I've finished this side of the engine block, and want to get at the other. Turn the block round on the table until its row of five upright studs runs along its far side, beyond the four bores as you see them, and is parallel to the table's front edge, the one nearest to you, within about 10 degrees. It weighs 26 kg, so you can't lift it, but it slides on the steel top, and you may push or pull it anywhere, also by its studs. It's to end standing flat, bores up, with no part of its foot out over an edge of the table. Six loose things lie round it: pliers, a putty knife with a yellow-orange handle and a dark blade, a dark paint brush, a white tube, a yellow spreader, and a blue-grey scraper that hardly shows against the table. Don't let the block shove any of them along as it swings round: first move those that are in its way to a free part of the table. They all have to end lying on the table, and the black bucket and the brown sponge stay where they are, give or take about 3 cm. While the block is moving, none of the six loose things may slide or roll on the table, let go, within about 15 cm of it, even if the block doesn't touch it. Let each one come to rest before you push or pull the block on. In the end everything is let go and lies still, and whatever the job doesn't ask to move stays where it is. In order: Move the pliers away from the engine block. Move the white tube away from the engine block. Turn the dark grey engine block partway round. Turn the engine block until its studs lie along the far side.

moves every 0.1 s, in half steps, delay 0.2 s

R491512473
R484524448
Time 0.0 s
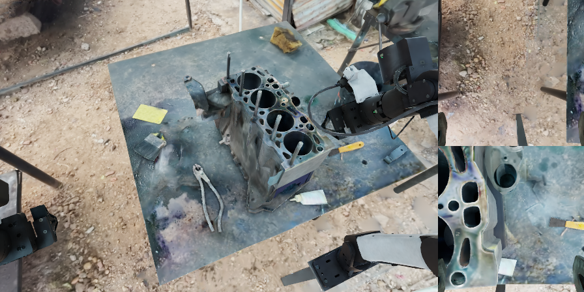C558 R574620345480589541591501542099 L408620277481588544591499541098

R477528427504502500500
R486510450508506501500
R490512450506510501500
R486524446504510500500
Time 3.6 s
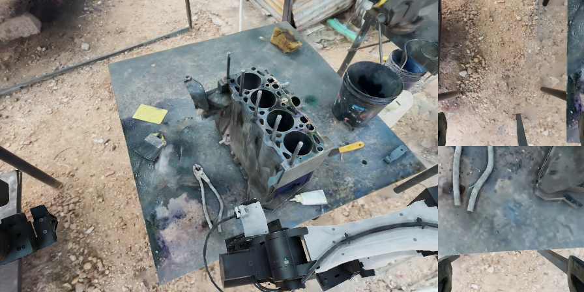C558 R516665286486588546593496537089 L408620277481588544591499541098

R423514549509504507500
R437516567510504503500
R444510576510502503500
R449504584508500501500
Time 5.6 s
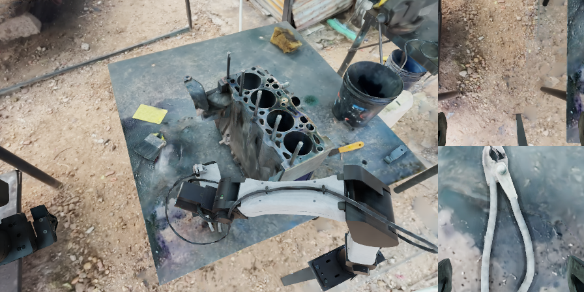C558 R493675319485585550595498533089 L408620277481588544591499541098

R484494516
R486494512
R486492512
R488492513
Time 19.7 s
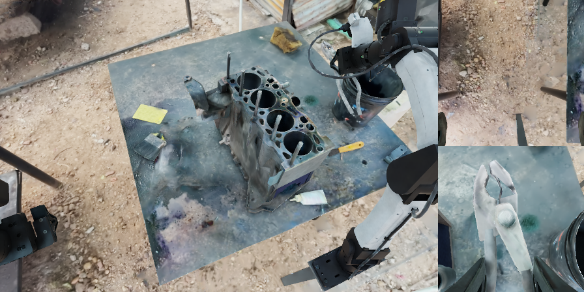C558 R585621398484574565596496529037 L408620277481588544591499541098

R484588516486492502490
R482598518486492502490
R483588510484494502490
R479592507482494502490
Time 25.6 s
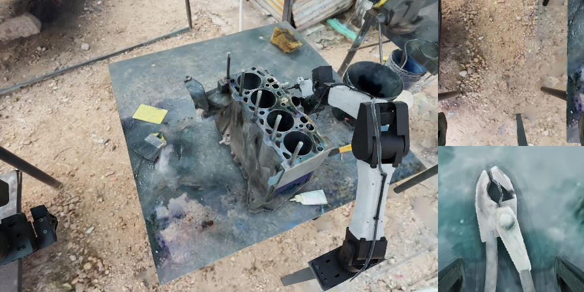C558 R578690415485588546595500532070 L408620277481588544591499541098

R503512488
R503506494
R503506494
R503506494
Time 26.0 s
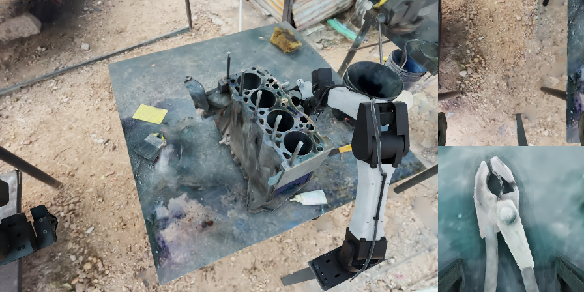C558 R578692413485588545595500532070 L408620277481588544591499541098

R501506494
R501506494
R501506494
R501506494
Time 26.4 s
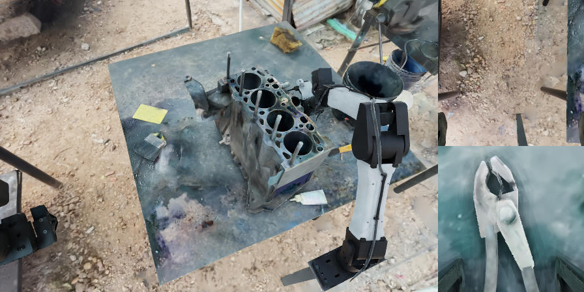C558 R578692413485588545595500531070 L408620277481588544591499541098

R500506496
R500506496
R500504496
R500504496
R500504496
R500504496
R500504498
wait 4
R503472492
R506440487
R509412479
R512386487510500499500
R520382482520490502500
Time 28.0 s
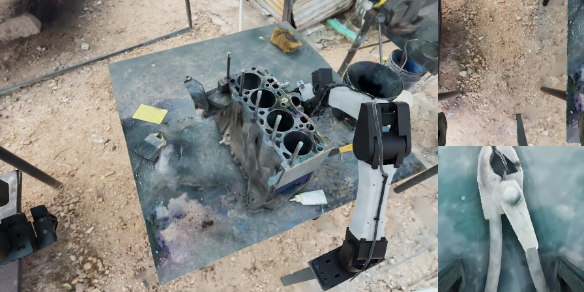C558 R579691407485592537595502532070 L408620277481588544591499541098

R530388471524482503500
R535408464522478505500
R533426458522474505500
R528438453521470507500
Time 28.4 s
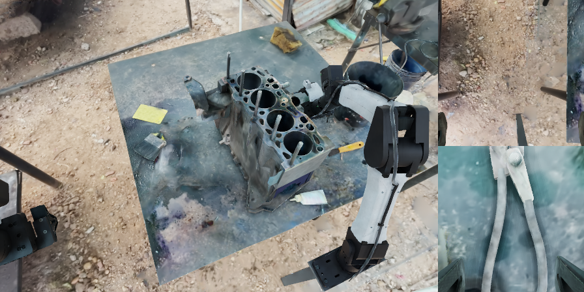C558 R583682398484592537593502537070 L408620277481588544591499541098

R528440451521468507500
R519438476524476505500
R519438476526474505500
R520442464524472505500
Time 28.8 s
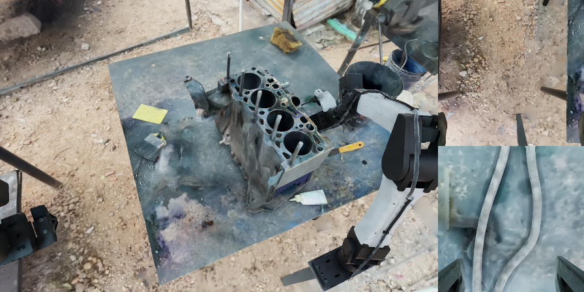C558 R589680386478591534588504547070 L408620277481588544591499541098

R530444453523470507500
R522444472524476505500
R516448470522472505500
R513452457522470505500
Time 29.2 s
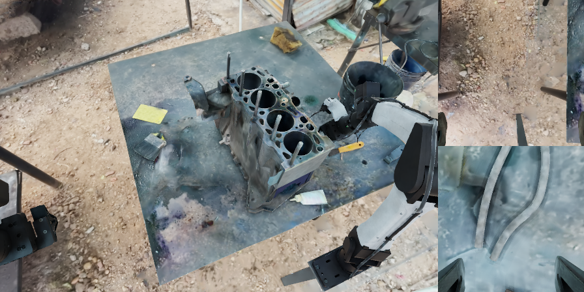C558 R594679376472590534582504557070 L408620277481588544591499541098

R521454444522468505500
R516452468524474503500
R506454468526470503500
R499460456524468505500
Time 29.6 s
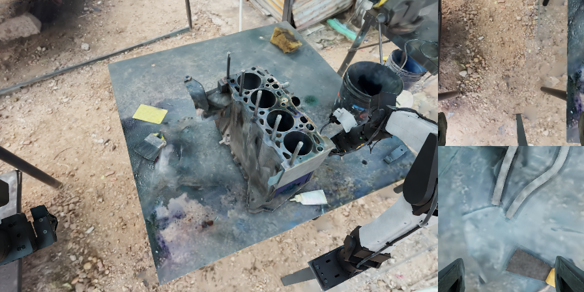C558 R597678365466589531575506566070 L408620277481588544591499541098

R499462445524466505500
R492464449528462503500
R484466448530460504500
R483468456530462504500
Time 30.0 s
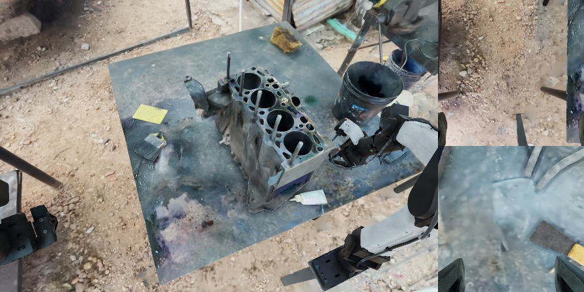C558 R597677353459587527564506576070 L408620277481588544591499541098

R477472459530462504500
R471476456530462504500
R469478458528466503500
R469478460530466504500
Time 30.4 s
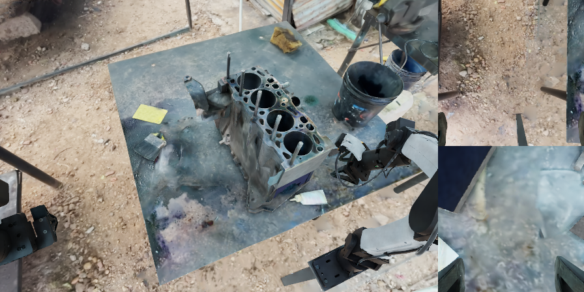C558 R593678340452585522548505587070 L408620277481588544591499541098

R469478460530466504500
R470480464528468503500
R484480486526478503500
R487480494524482503500
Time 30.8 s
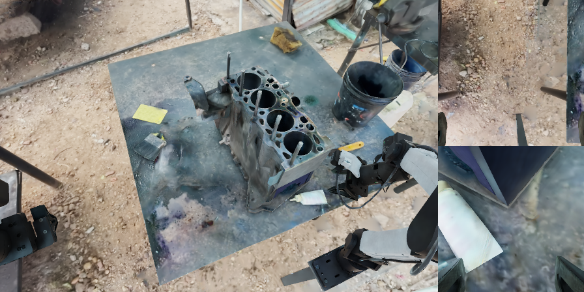C558 R587679329446582518532501595070 L408620277481588544591499541098

R487480492522484503500
R487480492520486502500
R490480497520488502500
R492482501518490502500
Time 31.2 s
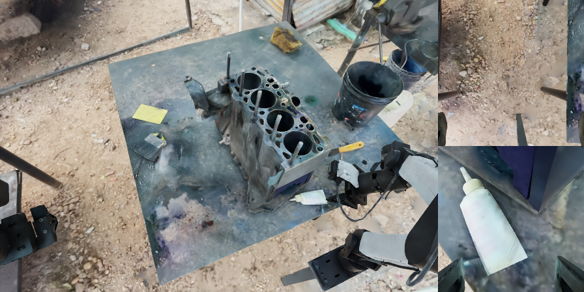C558 R584679323444581515523498597070 L408620277481588544591499541098

R493482505518492502500
R495482507518494502500
R495482507516494502500
R495482505516496502500
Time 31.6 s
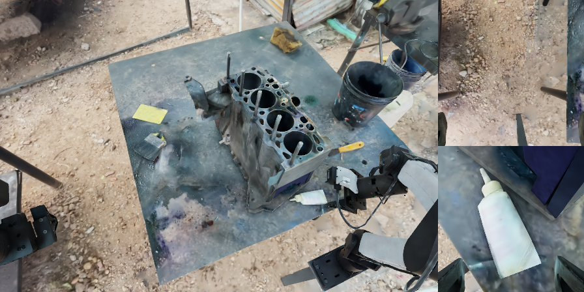C558 R583680320442581514518496598070 L408620277481588544591499541098

R497482510516496502500
R498480514514498502500
R502480518514500502500
R502480520514502502500
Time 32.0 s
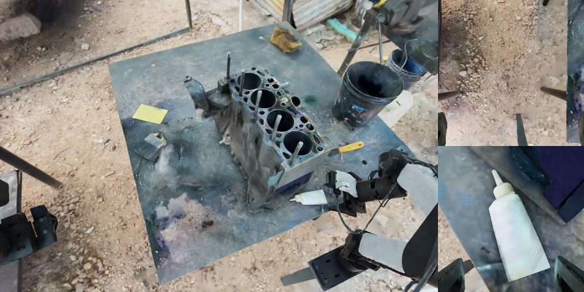C558 R582680318442580513514495599070 L408620277481588544591499541098

R502480520512502501500
R502480520512502501500
R504484521510502501500
R504486519510502501500
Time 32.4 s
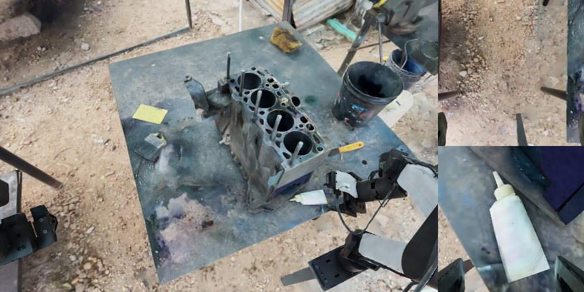C558 R581679319441580514514493599070 L408620277481588544591499541098

R506488517508502499500
R504490513506502499500
R505494509
R503498504
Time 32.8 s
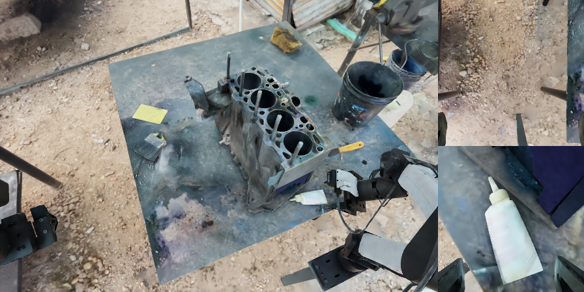C558 R581678320441579517515490598070 L408620277481588544591499541098

hold
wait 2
R490518503498488500500
R481536504496476500500
R471550503494468499500
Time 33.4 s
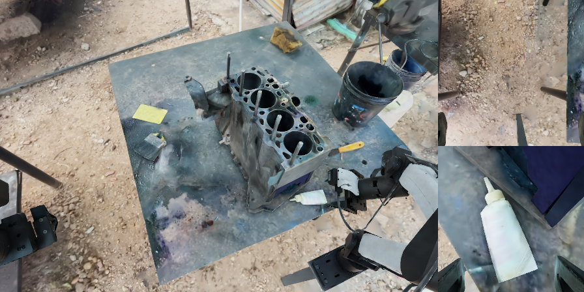C558 R582678321441579518515489598070 L408620277481588544591499541098

R470550496494466497500
R477538491494474497500
R482536486494482497500
R483534488495488495500
